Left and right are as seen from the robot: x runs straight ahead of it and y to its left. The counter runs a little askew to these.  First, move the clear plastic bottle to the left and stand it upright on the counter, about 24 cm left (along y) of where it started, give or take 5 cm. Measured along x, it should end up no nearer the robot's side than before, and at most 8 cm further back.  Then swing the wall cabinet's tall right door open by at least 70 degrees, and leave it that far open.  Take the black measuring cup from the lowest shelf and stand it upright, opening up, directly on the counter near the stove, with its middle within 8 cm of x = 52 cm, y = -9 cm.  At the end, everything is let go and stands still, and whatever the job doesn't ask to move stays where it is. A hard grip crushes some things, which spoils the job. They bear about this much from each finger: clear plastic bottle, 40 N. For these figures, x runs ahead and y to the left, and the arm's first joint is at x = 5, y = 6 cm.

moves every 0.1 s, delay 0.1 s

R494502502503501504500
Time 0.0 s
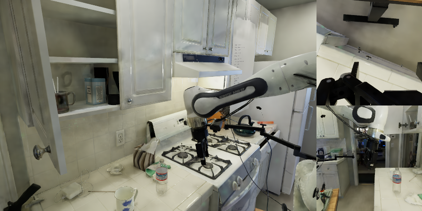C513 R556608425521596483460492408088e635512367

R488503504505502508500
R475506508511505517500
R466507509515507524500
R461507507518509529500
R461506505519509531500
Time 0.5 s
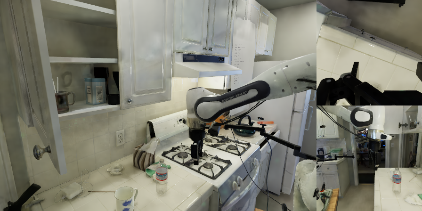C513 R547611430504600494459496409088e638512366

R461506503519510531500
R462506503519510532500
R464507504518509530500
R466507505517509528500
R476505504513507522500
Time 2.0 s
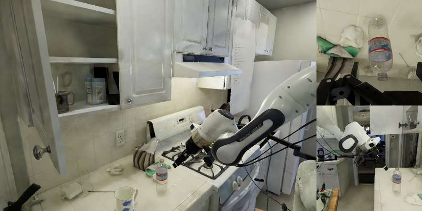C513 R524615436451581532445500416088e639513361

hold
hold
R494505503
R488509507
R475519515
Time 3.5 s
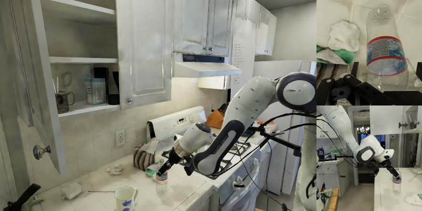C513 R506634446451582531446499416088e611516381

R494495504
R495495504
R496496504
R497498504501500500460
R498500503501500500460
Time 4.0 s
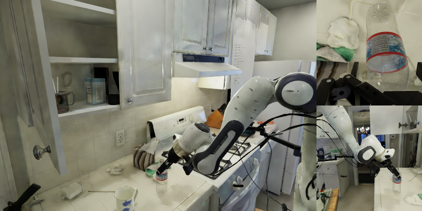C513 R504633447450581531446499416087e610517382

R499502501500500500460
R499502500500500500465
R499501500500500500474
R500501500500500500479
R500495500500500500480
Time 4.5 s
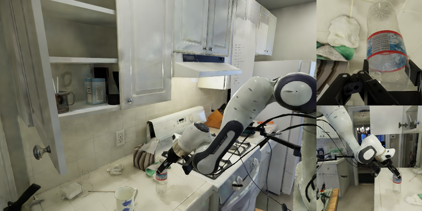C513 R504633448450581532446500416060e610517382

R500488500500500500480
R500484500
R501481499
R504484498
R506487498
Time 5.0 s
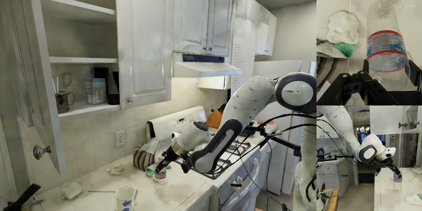C513 R502631448450580532445499416060e610517381

R508491498
R508493498
R508495498
R508495498
R507495498
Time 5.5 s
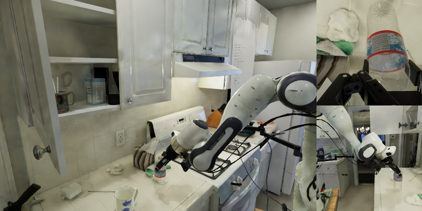C513 R502629448450580532445499416060e611516380

R506496497
R505498497
R504500498
R502501499
hold
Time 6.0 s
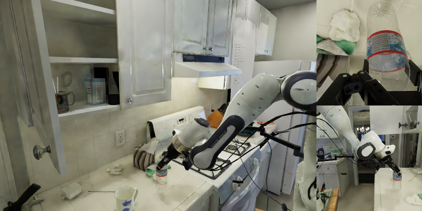C513 R504627448451581532446500416060e613515379

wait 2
R498500501
R498500501
R498501501
R498501501
R498500501
R498500501
R495500493
R492499485
R485498469
R486497469
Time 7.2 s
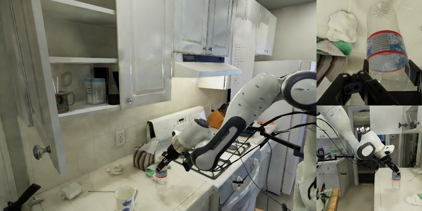C513 R503628444450581531447500415060e613515379

R483495458
R478492444500503500490
R472490431500503500490
R467489425500501500490
R463490423501498500490
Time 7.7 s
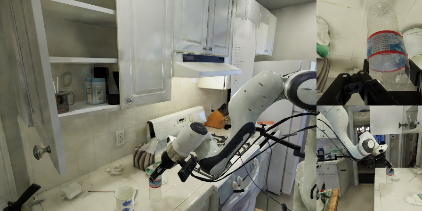C513 R495627424450581530448500414060e614515377

R458495430501489501490
R453500437501481501490
R454507453500479500490
R454515463500479500490
R460522473499484500490
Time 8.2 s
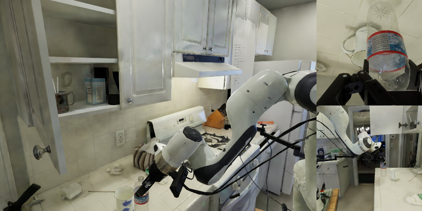C513 R481625398446581522464501407060e610515373

R465528478499490501490
R474526485499495501490
R481522491499497501490
R487514496
R490508498
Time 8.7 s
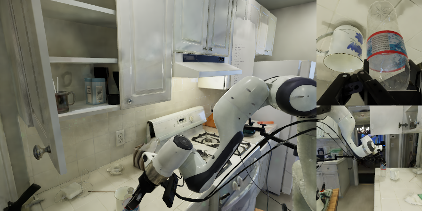C513 R473632391445582515474501403060e600519377

R493504498
R495503497
R495503497
R495503497
R496503498
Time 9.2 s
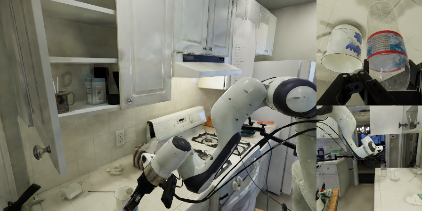C513 R471633391444582515475501403060e599520377

R497503499
R498503499
R499503499
R500503499
R501503499
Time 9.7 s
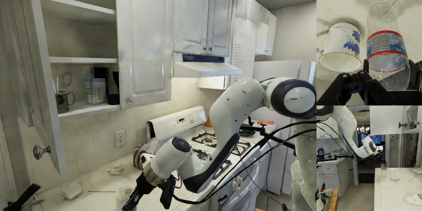C513 R470633391443581515475500403060e598520377

R501503499
R502503499
R502503499
R502503499
R501503499
R501503499
R501501500500500500528
R501499500500500500528
R505494498500500500528
R509485498501500500519
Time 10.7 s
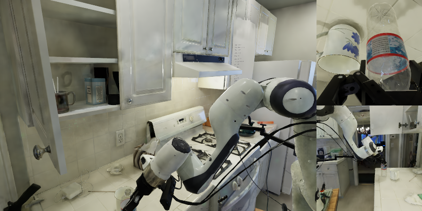C513 R470634390444581514475500403073e598520377

R520464497501500501510
R532448495
R540428501503502501500
R546415509505503501500
R544404521506506501500
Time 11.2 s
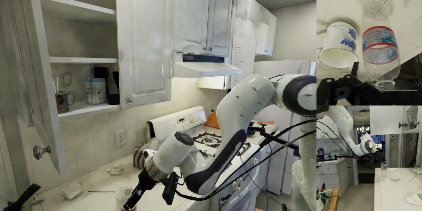C513 R473624388443581513473496404088e605517374

R539398528506508502500
R532397534505509502500
R526399538505509502500
R517403545504509502468
R510406549503509502468
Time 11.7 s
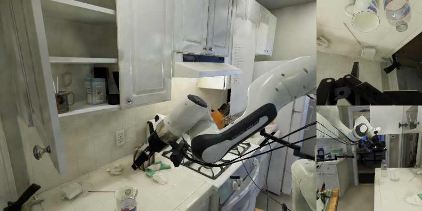C513 R480593399441578523462499408088e627512365

R502411555503508501471
R497416560502508501481
R493419564502508501490
R488421565502508501500
R485423564502507501500
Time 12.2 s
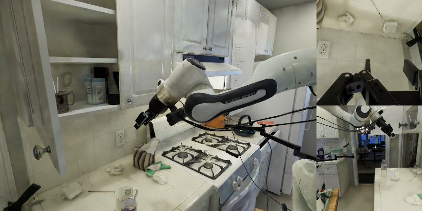C513 R481558423442573536447500415056e630512366

R483424563501507501500
R483432555501505500500
R485439547501504500500
R488453533
R491463522500500500500
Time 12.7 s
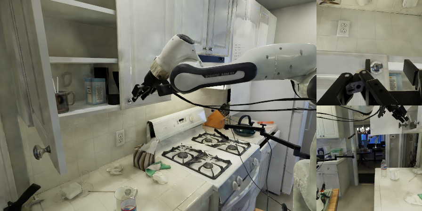C513 R476536445445570545437500422056e620513372

R495474510
R499481502
R502485498499497498500
R505487496499497498500
R505487496499497498500
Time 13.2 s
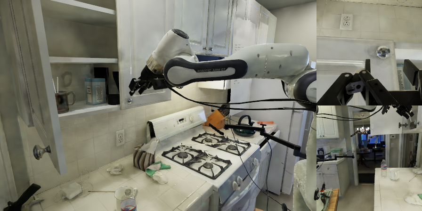C513 R472531450445570546435500424056e615514375

R506487495499497499500
R505489495499497499500
R504493496
R504497497
R503499498
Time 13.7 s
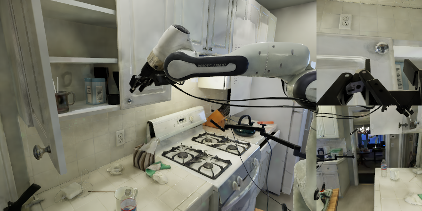C513 R473528450445571544437499423056e614514375

R503500498
R502501499
R502501499
R502501499
R502502500
R502502500
R501502499
R501502499
hold
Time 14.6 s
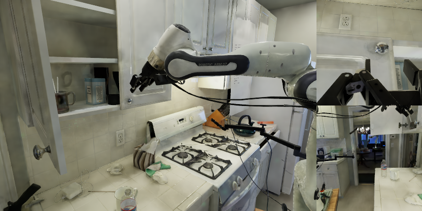C513 R474528450445571544437500422056e615514374

hold
hold
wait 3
R494506504
R489512507
R481524514
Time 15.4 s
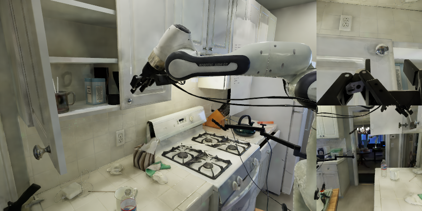C513 R474529449446571544437500422056e615514374

R473533521
R469535524
R469533525
R475522520
R480512516
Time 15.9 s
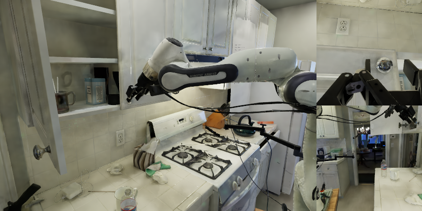C513 R468541454446572543438500422056e610516377

R486502512
R489496509
R491494508
R491494508
R491496508
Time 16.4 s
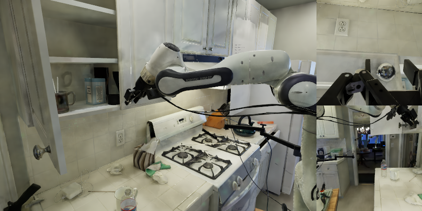C513 R465544456445572543438500422056e607517379

R492497508
R492498507501502501460
R493500506501502501460
R494500503501501500460
R497500501501501500467
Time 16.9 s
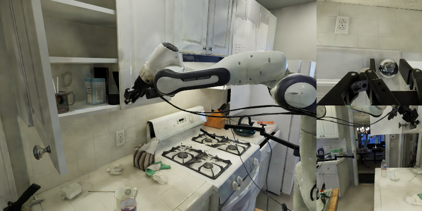C513 R464543458445571544437499422038e606518380

R499499499501501500476
R500499500501501500480
R500499500501501500480
R500499500501501500480
hold
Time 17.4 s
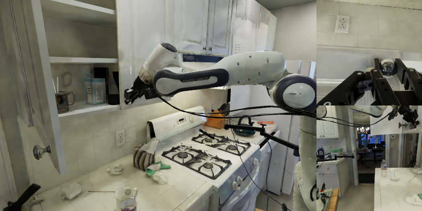C513 R463543458445571544437500422030e605518380

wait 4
R503499497500499500490
R506499495500498500490
R514499488500495500490
R522499481500492500490
R536499471500487500490
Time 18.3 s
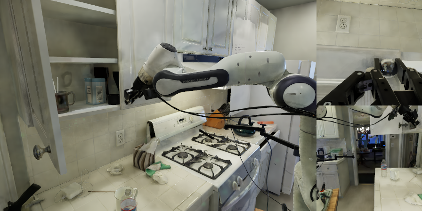C513 R463543457445571545437501423030e606517379

R549499462499483500490
R566499455499480500490
R578499451500478500490
R589499453500477500490
R596499455500476501490
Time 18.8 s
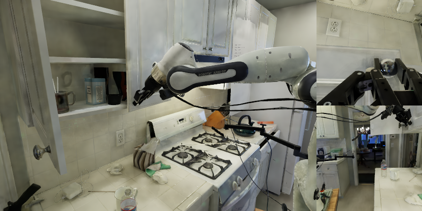C513 R474543449439571535450500413030e618514374

R601499462500476501490
R604499468500477502490
R605499477500477502490
R605499484499477503490
R603498493499477503490
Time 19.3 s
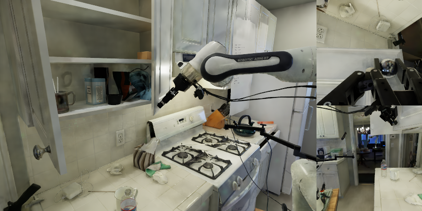C513 R506543437433573514480501402030e648514365

R600498501499478504490
R595498509500478505490
R590498515500478505490
R584498522501478506490
R578498526501477505490
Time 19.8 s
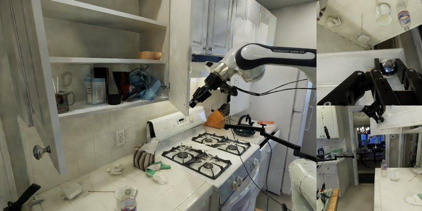C513 R541543439432573494508498400029e672523365

R569498529501478504490
R561498530502479503490
R547498527502481502490
R536498523503483501490
R522498515502486501490
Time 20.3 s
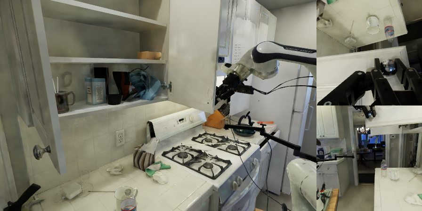C513 R567543451433571478529498404028e679528372

R513498508502488501490
R505498502502491501490
R500498498502493501490
R498498496502494501490
R497498495502494501490
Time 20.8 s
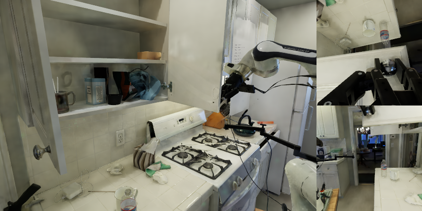C513 R573543455435571473536498407028e679528376

R496498495502494501490
R496498495502495501490
R495498495502495502490
R495498495501496502490
R496498495500497502490
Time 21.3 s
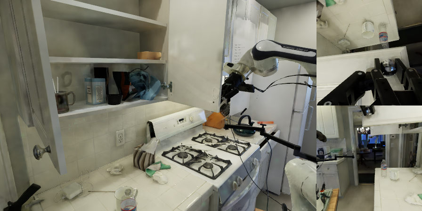C513 R573543456436572473539499408029e678528377

R497498496
R498498497
R499498497
R499498498
R500498498
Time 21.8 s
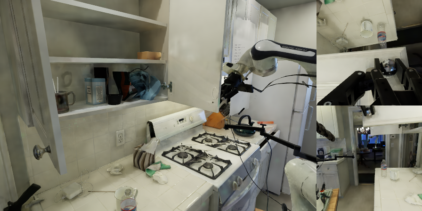C513 R572543455436572472541500409029e677527377

R500498499
R500498499
R500498499
R500498499
R501498499
R501498499
R501498499
R501498499
R501499500500501501517
R501499500500501501517
